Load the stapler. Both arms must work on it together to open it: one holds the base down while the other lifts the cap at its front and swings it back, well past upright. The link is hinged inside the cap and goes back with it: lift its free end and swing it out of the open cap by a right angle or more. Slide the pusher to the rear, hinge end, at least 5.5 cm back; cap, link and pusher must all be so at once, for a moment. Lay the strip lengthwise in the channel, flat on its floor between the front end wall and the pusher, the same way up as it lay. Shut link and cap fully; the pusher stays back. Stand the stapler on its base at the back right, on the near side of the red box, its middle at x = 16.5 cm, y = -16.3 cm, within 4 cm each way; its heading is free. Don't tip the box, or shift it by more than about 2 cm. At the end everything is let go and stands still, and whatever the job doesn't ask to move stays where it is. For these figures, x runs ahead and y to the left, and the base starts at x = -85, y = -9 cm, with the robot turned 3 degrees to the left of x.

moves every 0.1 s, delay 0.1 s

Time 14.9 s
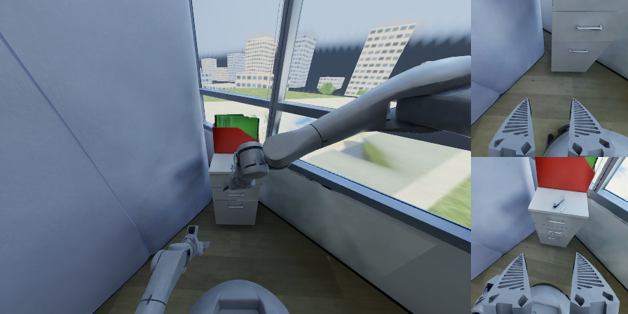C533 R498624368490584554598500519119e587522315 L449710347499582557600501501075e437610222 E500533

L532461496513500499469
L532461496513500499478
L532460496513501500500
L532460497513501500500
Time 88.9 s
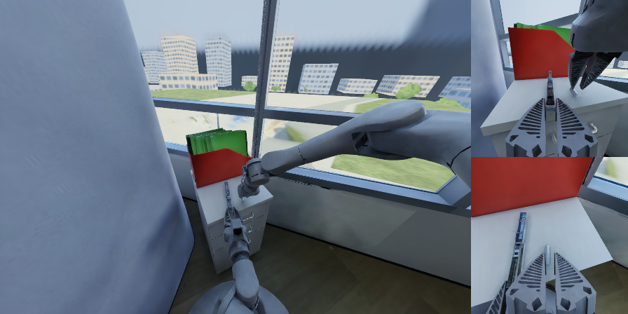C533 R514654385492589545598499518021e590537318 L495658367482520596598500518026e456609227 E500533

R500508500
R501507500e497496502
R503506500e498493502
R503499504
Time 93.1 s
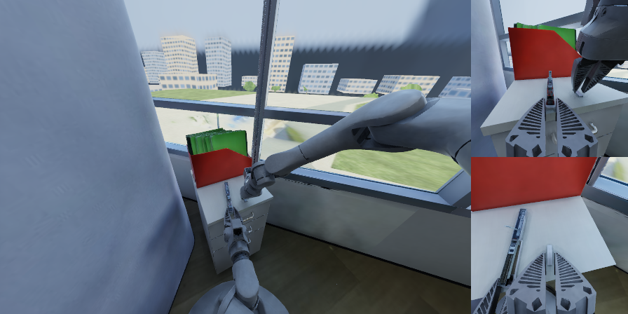C533 R516657385488589544597500525022e589531318 L495658367482520596598500518026e456609227 E500533

R500505499
R500505498
R500505498
R499505498
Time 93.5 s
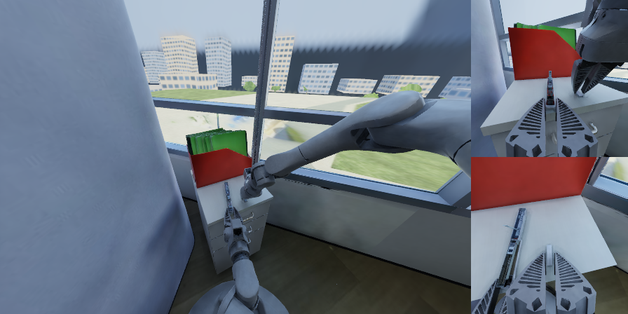C533 R516658385488589544597500525022e589532318 L495658367482520596598500518026e456609227 E500533

R499504499
R500503499
R500503498
R500503498
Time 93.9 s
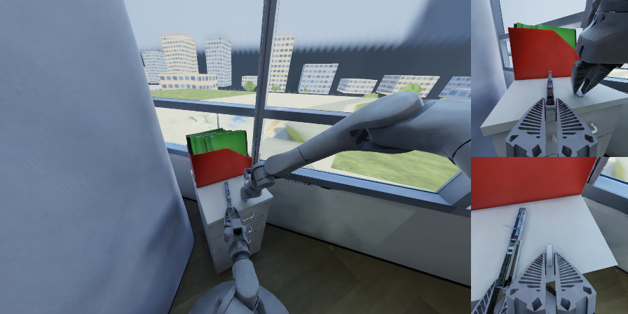C533 R516658385488589544597500525022e589532318 L495658367482520596598500518026e456609227 E500533

R500503498
R500502498
hold
hold
hold
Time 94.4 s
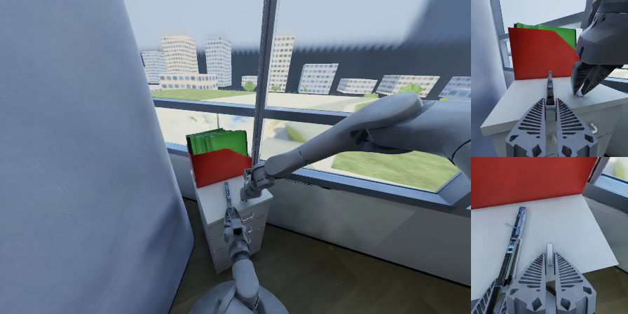C533 R516659385488589544597500525022e589532318 L495658367482520596598500518026e456609227 E500533

hold
R500501500500500500487
R500501500500500500487
R500500500500500500494
hold
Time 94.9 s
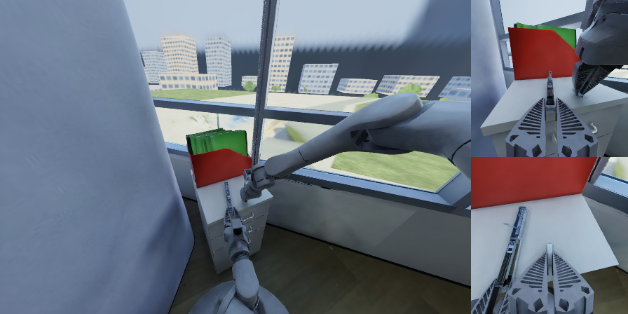C533 R516659385488589544597500525010e589532318 L495658367482520596598500518026e456609227 E500533

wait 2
R500491500
R500482500
R495472501
R488466501
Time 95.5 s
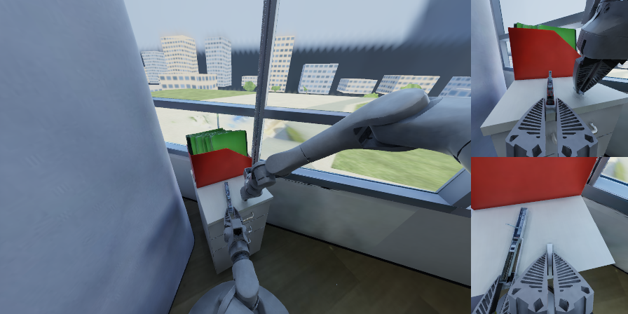C533 R515654384488589544597500525010e589529318 L495658367482520596598500518026e456609227 E500533

R486477498499500499500
R487490495498501499500
R486497493497501499500
R486498493497502499500
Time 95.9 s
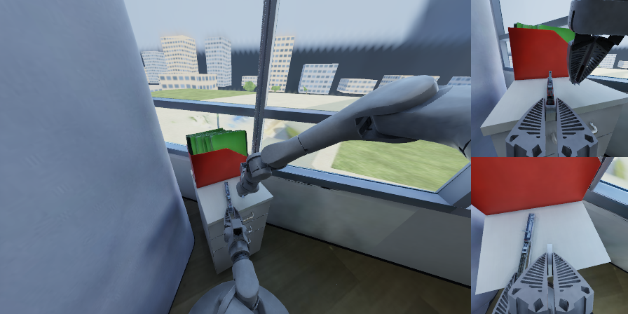C533 R510648383489590542597500525010e587526319 L495658367482520596598500518026e456609227 E500533

R487500492497502499500
R487501491497501499500
R487501490497501500500
R489500492e488496503
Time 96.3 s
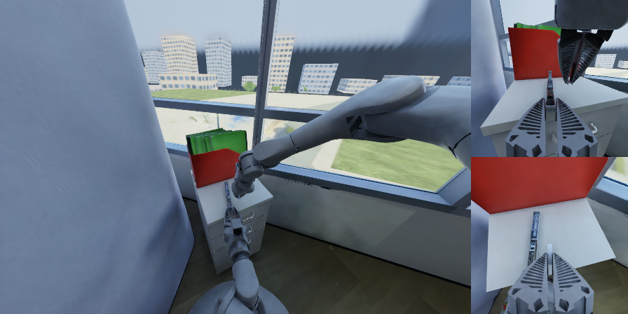C533 R505648380491592539597500523010e583526320 L495658367482520596598500518026e456609227 E500533

R490500493497501499500e487496503
R488497496498501499500
R488497495498501500500
R490500493497501500500
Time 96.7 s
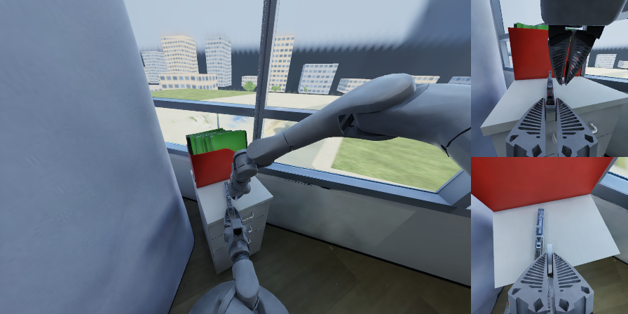C533 R501647376492593536598500521010e578526321 L495658367482520596598500518026e456609227 E500533

R491500494
R492500494498501499500
R492500494
R492500495498501500500
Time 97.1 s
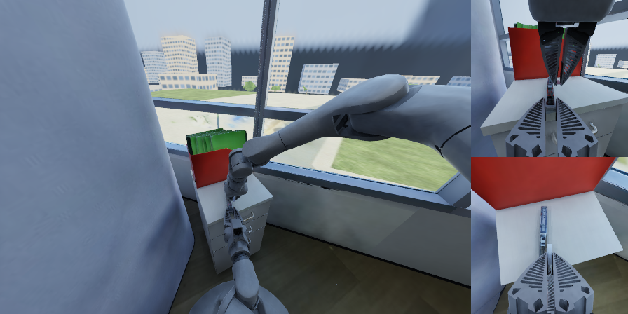C533 R498647374493594534598500520010e576526322 L495658367482520596598500518026e456609227 E500533

R493501495
R494501496498501500500
R495500496
R495500496
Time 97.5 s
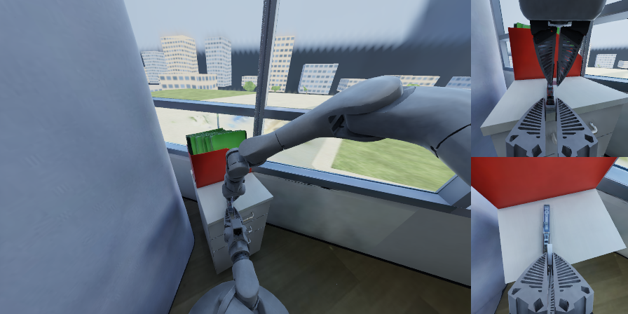C533 R496647373494594533598500519010e574527322 L495658367482520596598500518026e456609227 E500533

R495500496498501500500
R495500496
R496500497
R496500497
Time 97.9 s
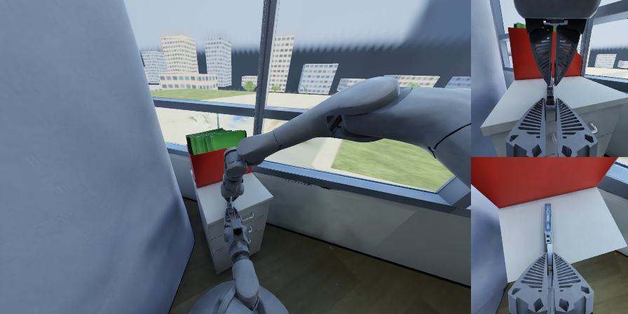C533 R495647372494595531598500519010e573527322 L495658367482520596598500518026e456609227 E500533

R496500498
R498501499
R498502499
R499502499
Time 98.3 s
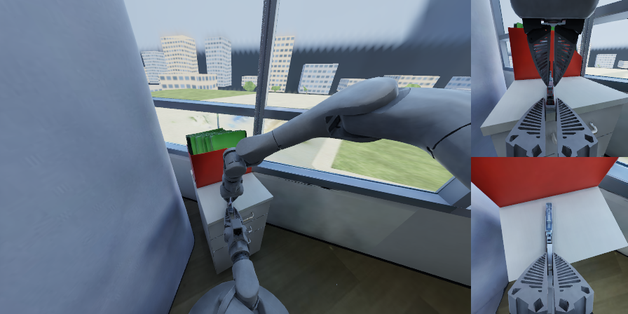C533 R495648372494595531598500519010e572527322 L495658367482520596598500518026e456609227 E500533

R499503500
R499503500
R499503500
R499503500
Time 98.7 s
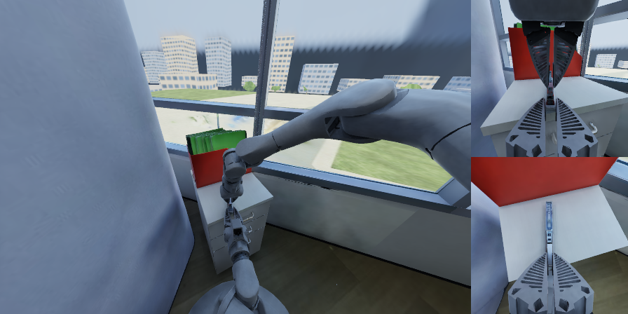C533 R495648372494595531598500518010e572528322 L495658367482520596598500518026e456609227 E500533

R499503501
R499503501
R499503501
R499502501
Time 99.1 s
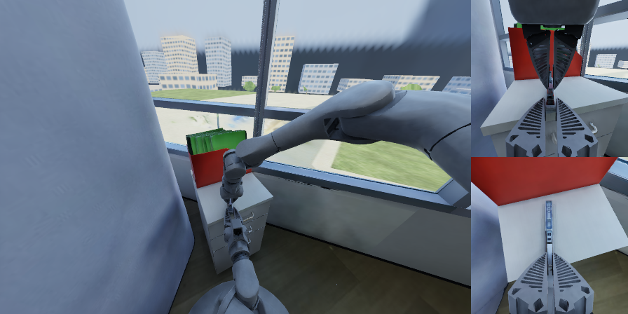C533 R495649371494595531598500518010e572528322 L495658367482520596598500518026e456609227 E500533

R499501501
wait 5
R499502500499501505500
R499503500498501509500
R502503500498502508500
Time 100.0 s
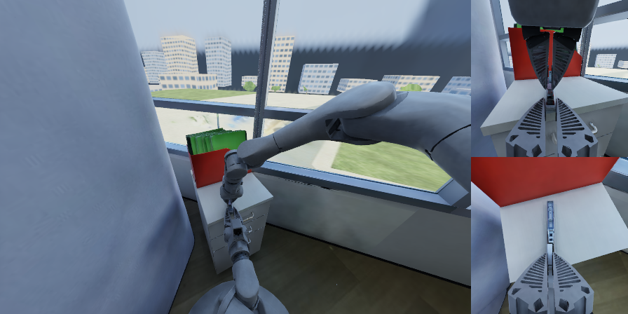C533 R493650372488595530598507518010e575529322 L495658367482520596598500518026e456609227 E500533

R503503500498502508500
R502503499498502509500e526513494
R503503499498501505500e519514495
R502503497
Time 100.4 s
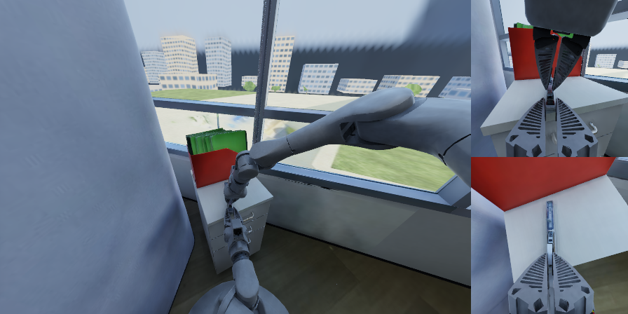C533 R494651372479594529597517516010e582532320 L495658367482520596598500518026e456609227 E500533

R502503498
R503502500
R503502500
R503502499500500498500
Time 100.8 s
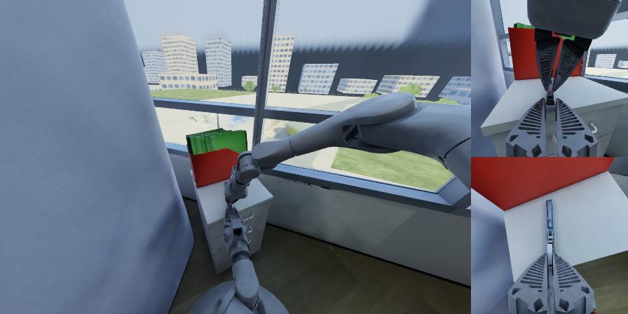C533 R494651372479594528597517516010e583533320 L495658367482520596598500518026e456609227 E500533

R503502499501500494500
R502503499501499490500e481503505
R501503499501499489500e475502505
R499503497501498490500
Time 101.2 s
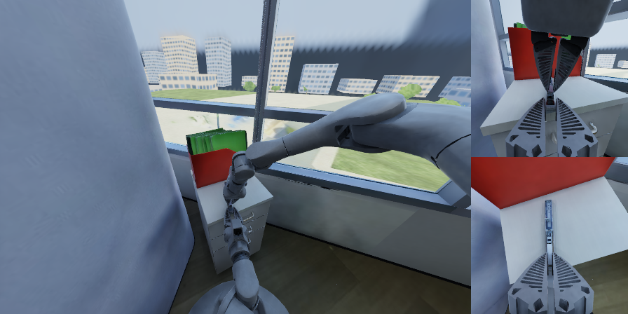C533 R495652373488595530598507517010e578534321 L495658367482520596598500518026e456609227 E500533

R499502497501498492500
R499501497500499496500
R499501497
R500501497
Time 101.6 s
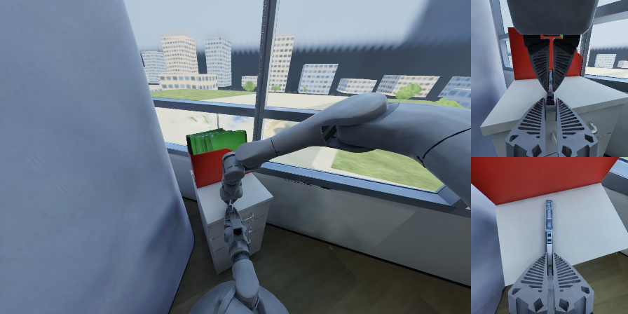C533 R494652373495595532598499518010e572534322 L495658367482520596598500518026e456609227 E500533

R500501497
R500501497
R500501497
R500501497
R500501497
R500501497
R500500497
R500500497
R500500497
R500500497499500500509
R500500497499500500509
R500500497499500500507
R499501497
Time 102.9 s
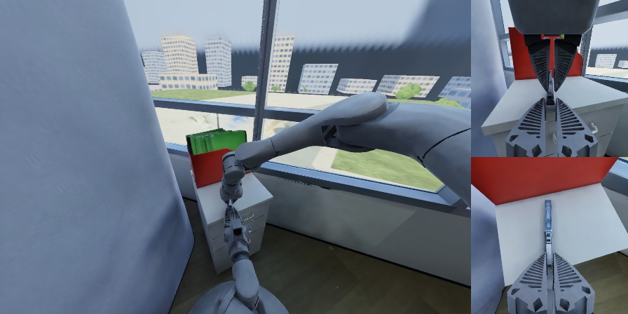C533 R494652373495595531598499518017e572534322 L495657367482520596598500519026e456609227 E500533

R499501497
R500500498e498495501
R500500498e498495501
R500496500
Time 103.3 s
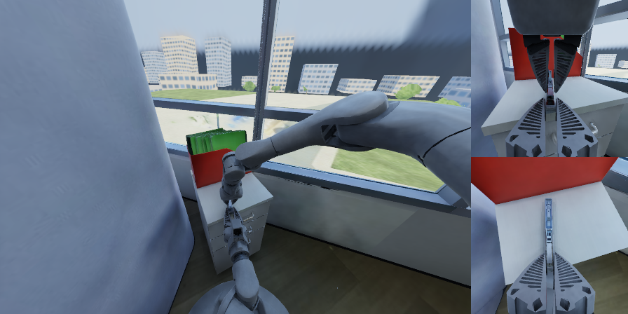C533 R494652372495595531598500518017e572533322 L495658367482520596598500519026e456609227 E500533

R499493500
R500486501
R501482502
R501487503
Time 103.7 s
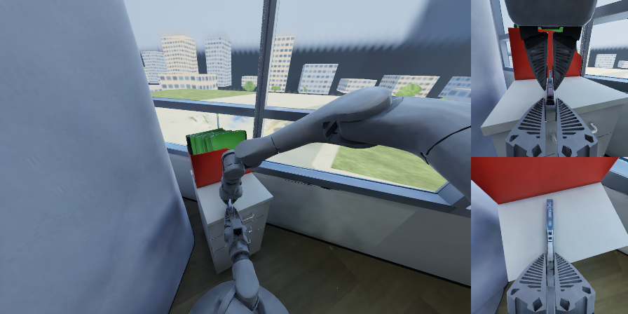C533 R494648371494595530598500519017e572531322 L495658367482520596598500518026e456609227 E500533

R501494503
R501498502
R501499502
hold
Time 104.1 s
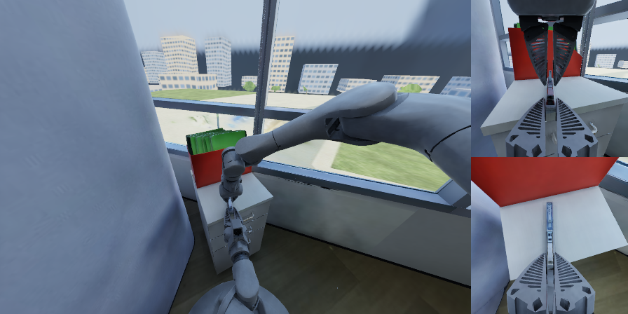C533 R494647371494595531598500519017e573529322 L495658367482520596598500518026e456609227 E500533

hold
hold
R500503506502500501483
R499507511505500501483
R498509513507500501500
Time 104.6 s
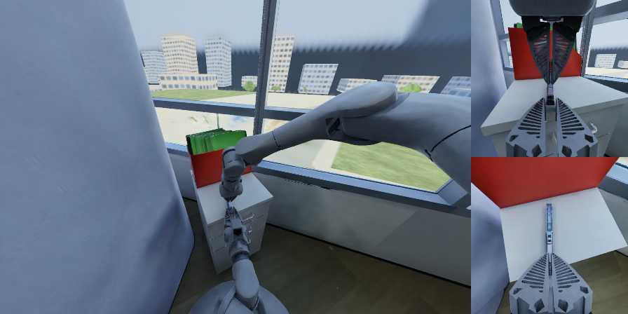C533 R494647374494594534598500518000e573530322 L495658367482520596598500519026e456609227 E500533

R496511510506500501500
R495511508505500502500
R495508509
R496506511e491499501
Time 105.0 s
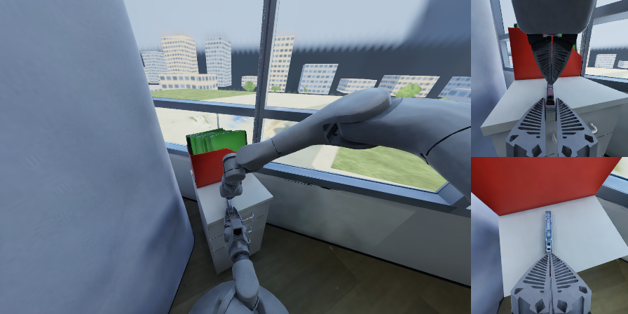C533 R493649379493591540598500517000e572531322 L495658367482520596598500519026e456609227 E500533

R496505514e488499502
R495501515
R496502515
R496504513
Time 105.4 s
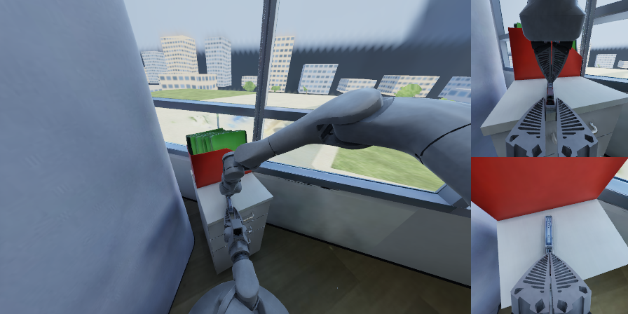C533 R493650385493591541598500518000e569532322 L495658367482520596598500519026e456609227 E500533

R496505506
R496502506501499500500
R495499509502499501500
R495497513504499501500
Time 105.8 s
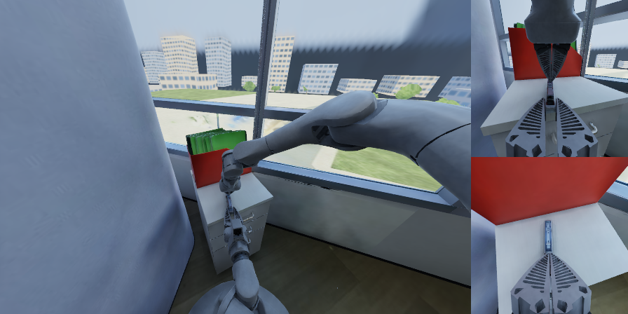C533 R492650389493590542598500518000e568532323 L495658367482520596598500519026e456609227 E500533

R496497514505500501500
R496497514505500501500
R496499510503499501500
R496503510503499501500
